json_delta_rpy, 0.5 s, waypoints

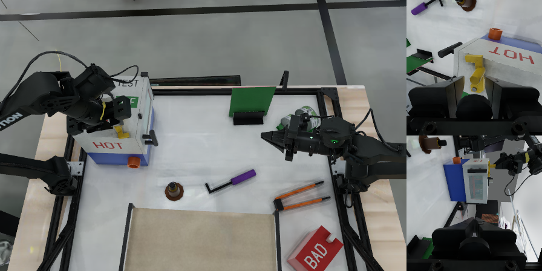R 83 -164 222, 26 95 -17, 6 16 98, 0. L 100 251 265, 16 -35 -92, -10 92 -37, 28. Camera -304 9 1034, 43 0 -90, -1 -100 -1

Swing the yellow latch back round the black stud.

{"right": {"position": {"x": 0.0, "y": 0.0, "z": 0.1}}, "left": {"position": {"x": 5.2, "y": -23.0, "z": -7.6}, "rotation": {"roll": -2.6, "pitch": 7.6, "yaw": 16.9}}}
